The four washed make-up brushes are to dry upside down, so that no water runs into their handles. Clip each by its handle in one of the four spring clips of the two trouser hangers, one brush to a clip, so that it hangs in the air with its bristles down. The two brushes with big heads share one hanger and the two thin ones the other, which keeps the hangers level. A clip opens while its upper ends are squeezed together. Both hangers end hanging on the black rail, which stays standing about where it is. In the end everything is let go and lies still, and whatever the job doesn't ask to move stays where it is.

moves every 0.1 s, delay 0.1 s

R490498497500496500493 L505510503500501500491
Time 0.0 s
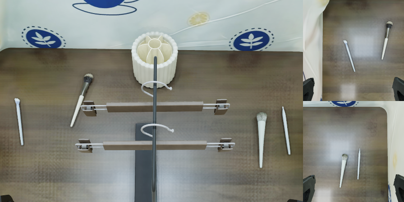C561 R587630340503589546600498497090 L409633340503589545600498498090

R480495494501493501493 L511520506501502500491
R469492489502489501489 L517530509501503500487
R460489485502486501493 L519531512504502500491
R457487481502485501500 L518529516506502501495
R470491485501490502500 L511517514507500501500
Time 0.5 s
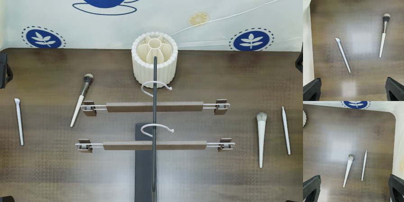C561 R576628338497587548599498511077 L416646341507591542600497491073

R472491486500491502492 L511516516507500501491
R469489485501490502492 L513519517507500500491
R460486483502486502500 L518528516506501500495
R470485485503490502500 L513522513506500500500
R473485485503491502493 L513520514507500500491
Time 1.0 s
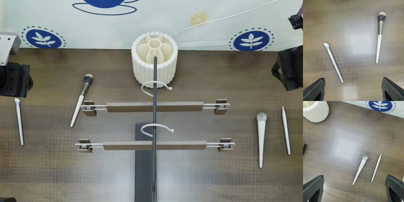C561 R563626335487587548596499528070 L423659344509590543599497487065

R471486484503490502493 L514522516508500500491
R464485482502487502500 L518529516507501500495
R473487485502490502500 L513521514506500500500
R475486486502491502493 L513520517506499499491
R473489486502490502493 L515524519507500499491
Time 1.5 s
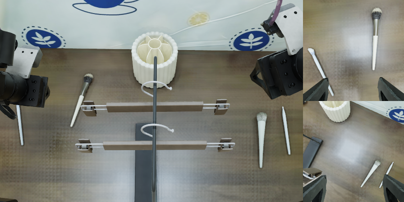C561 R551622331479586547590499543061 L429669347510588546599497484052

R466488483502487502500 L519533517505501500495
R475490487502491502500 L514526514504500500500
R473489488502490502492 L513521516506500500491
R469488487501489502492 L514519517507500499491
R463486485502486502500 L516524515506501499495
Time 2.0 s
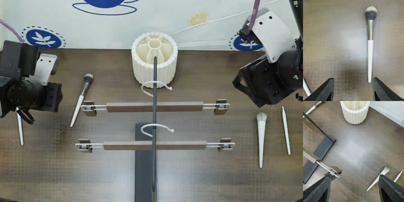C561 R538620326469584544581499558050 L435681350512587548598498480039

R461485484502486502500 L515524512505500499500
R462485484502487502500 L513519512505500500500
R461484484502487502500 L512515513506500500500
R474488489502492502500 L508509512505499500500
R475488489502493502500 L506509509504499499500
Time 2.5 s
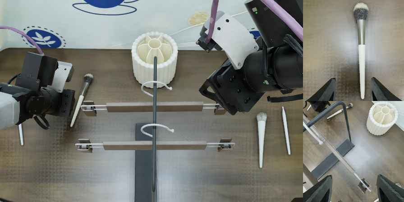C561 R521615321458582538567500574050 L441691352514586549597498476039

R472487488502492502500 L505509508504499499500
R462483485503489502500 L506513507503499500500
R472487489502492502500 L505511505
R473491488501492501500 L504509505
R472491486502491501500 L503507506
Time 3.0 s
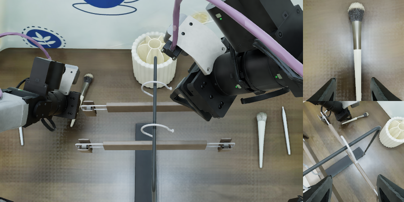C561 R510612317453581535557498582050 L443695354514585551597498476039

R462489481502488501500 L503509505
R472493486501491501500 L502508503
R473499486501490499500 L502507502501499500500
R472503485501488498500 L502507503
R466503481501485498500 L502508503
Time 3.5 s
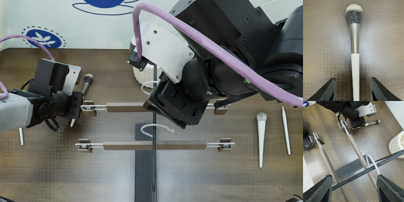C561 R497611312448581529545497589050 L444697355515584552597498476039

R465511481501483496500 L501509503
R466517481500481495500 L501508503
R473515482500483496500 L501506503
R473517483499482496500 L500506502
R475518483499482496500 L500505502
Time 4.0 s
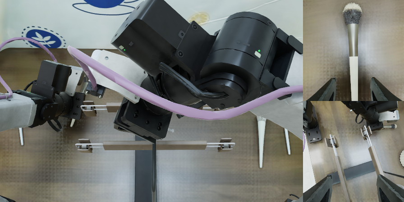C561 R485618307451585519527495596050 L445699356515584552597498475039

R475518484498482497500 L500505502
R481511487498486498500 L499505501
R483508488499489499500 L499504501
R485505489499490500500 L499503500
R486507488499491500500 L499503500
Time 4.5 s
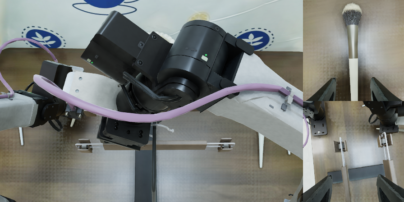C561 R478625304454588511513495599050 L445700356515584552597498475039

R486508490498492499500 L499503500
R487507491498493499500 L499503499
R488506492498494499500 L499502499
R490505491498494500500
R491504491498494500500
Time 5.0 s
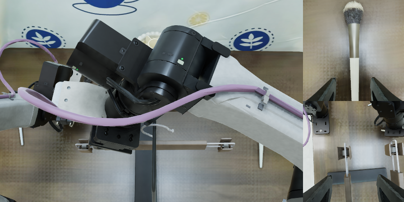C561 R475629304456590507508496600050 L445700356514584552597498477039

R490504491498494500500
R491504491498495500500
R492502492498496500500
R494498492499496501500
R495497492499497501500
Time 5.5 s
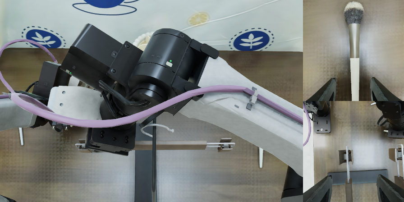C561 R473631304457590506506496600050 L445700356514584552597498477039

R496498492499497501500
R496498493499497501500
R497499494499497500500
R498499497
R500501497
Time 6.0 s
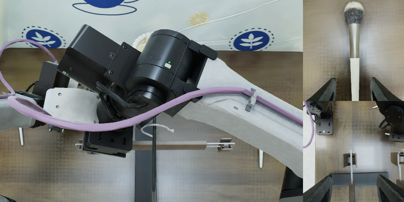C561 R472630302455589505503496600050 L445700356514584552597498477039

R502502498
R503502499
R502501500
hold
hold
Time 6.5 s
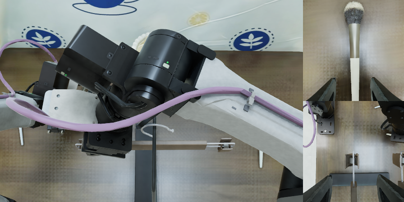C561 R472630302456590504503497600050 L445700356514584552597498477039

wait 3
R496505499 L502504502
R493509498500500498500 L502507504
R492511498 L502507504
R491513498 L502504506
R492510500501501498500 L502501507
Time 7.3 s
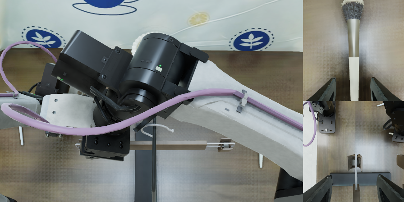C561 R471633301458591502501498600050 L445703356514585551597499477039

R492509500 L502501507
R493508501 L502500507
R493507502501502499500 L502499507
R494507503501503499500 L502499507
R494507504501503499500 L502499507
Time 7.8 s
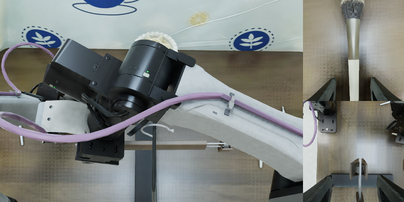C561 R469635300460592502500498600050 L445705357514585551597499477039

R494507503502503499500 L502499507
R495504503502502499500 L502499506
R496503503 L501499505
R497502504 L501499504
R498500504502503500500 L501499504
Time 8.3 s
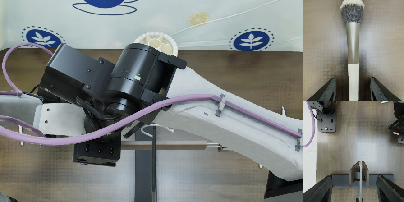C561 R468637300462592502500498600050 L446705358514584552597499477039

R498499504502503501500 L501499503
R498499503502502501500 L501499502
R498499502
R499499501
hold
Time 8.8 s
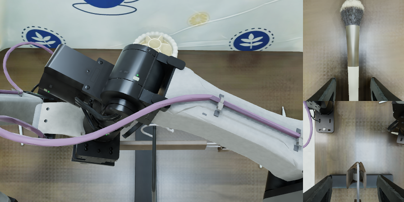C561 R467637300461592504502497600050 L446705359514584552597499477039

hold
hold
hold
hold
hold
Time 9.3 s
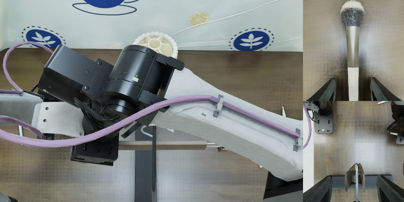C561 R467637301461592504502497600050 L446705359514584552597499477039

R501498500
R501497500
R501497500
R501497500500500500483 L500500500501500500461
R501497500500500500483 L500500500501500500461
R501497500500500500491 L500500500501500500483
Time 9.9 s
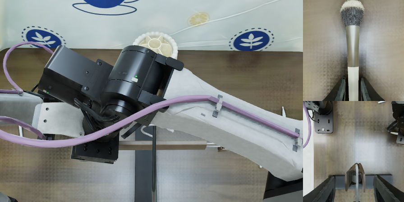C561 R467638301461592504502497600034 L446705359514584552597499477011

R500497500 L500500500501499500491
R500498500 L500500500501499500491
L499500500501500500491
R500501500499500500491 L498500500
R500501500499500500491 L498500500
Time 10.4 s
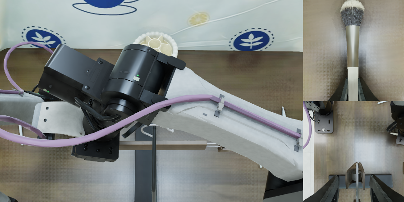C561 R468637301461592504502496600030 L446704359514584553597498477011

R500501501499500500487 L499491497498498499491
R500501501499500500491 L501482496496497497491
R500501502499500500489 L503474489490493494491
R500500503500500500492 L507467486487490490491
R499500503500500500492 L508470479483487487491
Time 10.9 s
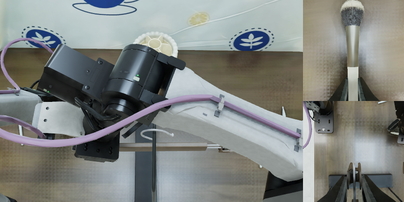C561 R468637300461592504502497600014 L447698358514586550598494482011

R499500503500500500494 L507478469479486487491
R499501503500500500493 L506484462475485487491
R499503503499500500493 L506485460474485487491
R499503505499500499494 L507482461475484487491
R499504506 L508481460475484487491
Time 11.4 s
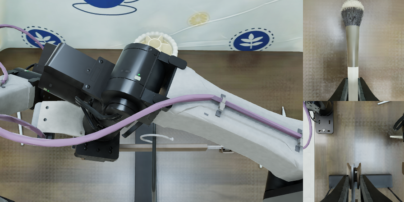C561 R468636301461592504502497600013 L449691349520593532598478503011

R499504507 L508480460475484487491
R498507507 L508479459475484487491
R498508505 L509478459475484486491
R497507504 L508478460475484486491
R497507503 L509478461475484486491
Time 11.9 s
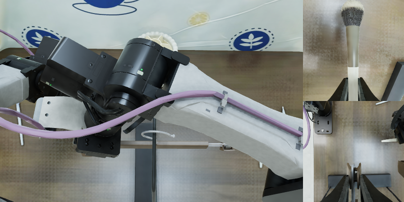C561 R468635302460592504503497600013 L452685338529595512591469528011

R498507503 L510478461475485486491
R498507503 L511478461475485485491
R498506502 L510478462475485485491
R499505501 L510479463475485485491
L511479463475485485491
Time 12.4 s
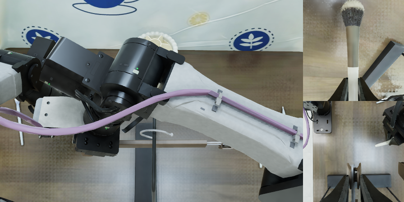C561 R468637303462592503502497600013 L455680328542591494579467551011

L512480463475485485491
L511480462474485485491
L510483460473485486491
L510485459472485486491
L510485459471485486491
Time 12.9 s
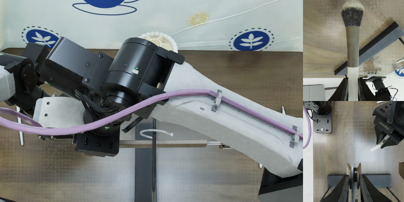C561 R468637302461592503502497600013 L457677318556581482564471571011

L510484461472485486491
L508484470477488489491
L508484472479489489491
L508485475480490490491
L507486474480490490491
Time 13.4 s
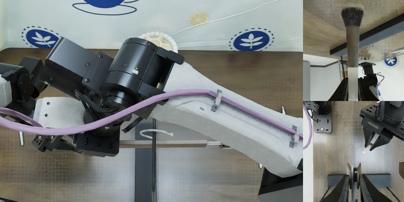C561 R468637302462592503502498600013 L459675311567569474551482584011

L506486478483492492491
L506486480484492492491
R498498501 L506487480485492492491
R498498501 L505488480484492492491
R498498501 L505487480484492492491
